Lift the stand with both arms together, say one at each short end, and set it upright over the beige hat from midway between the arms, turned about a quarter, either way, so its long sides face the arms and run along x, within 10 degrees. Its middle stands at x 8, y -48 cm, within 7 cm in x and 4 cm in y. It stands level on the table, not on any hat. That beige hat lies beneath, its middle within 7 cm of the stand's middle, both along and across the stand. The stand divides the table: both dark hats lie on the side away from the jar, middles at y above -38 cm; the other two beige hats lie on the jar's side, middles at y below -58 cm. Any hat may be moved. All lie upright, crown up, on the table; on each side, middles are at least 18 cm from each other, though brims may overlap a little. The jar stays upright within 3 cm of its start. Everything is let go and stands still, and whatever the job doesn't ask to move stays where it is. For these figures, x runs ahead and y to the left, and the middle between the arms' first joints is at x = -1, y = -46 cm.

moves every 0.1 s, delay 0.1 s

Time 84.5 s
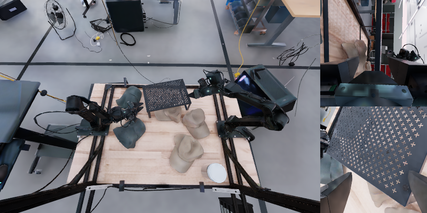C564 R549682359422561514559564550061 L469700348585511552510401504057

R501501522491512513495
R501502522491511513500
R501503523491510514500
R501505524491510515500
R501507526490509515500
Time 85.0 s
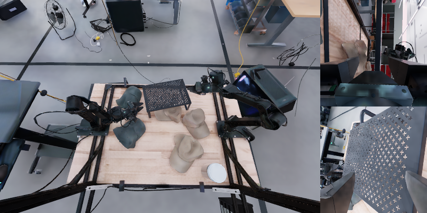C564 R550683372412542524547585525055 L469700348585511552510401504057

R501509527490508515500
R501512527490506516500
R502516528490506516500
R501518525491504514500
R501518521493502511500
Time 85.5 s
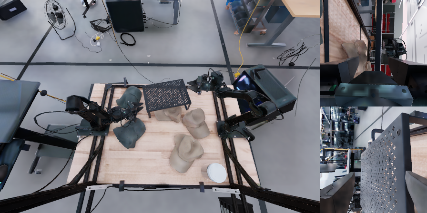C564 R551689384408524529527596506055 L469701348585511552510401504057

R501516517494501509500
R501511512496501506500
R501509509497501504500
R500509507497500504500
R500508506498500503500
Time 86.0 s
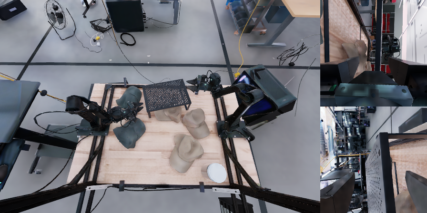C564 R551697392406515530514599497055 L469701348585511552510401504057

R500506505498500502500
R500505504499500502500
R501505504
R501505503499500502500
R500503504
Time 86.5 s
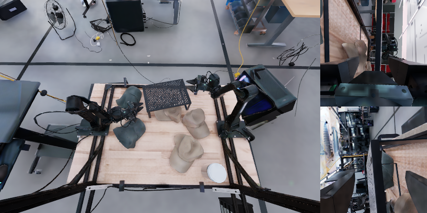C564 R551699393405512530511599495055 L469701348585511552510401504057

R500504504499500501500
R500503502
R500502501
hold
hold
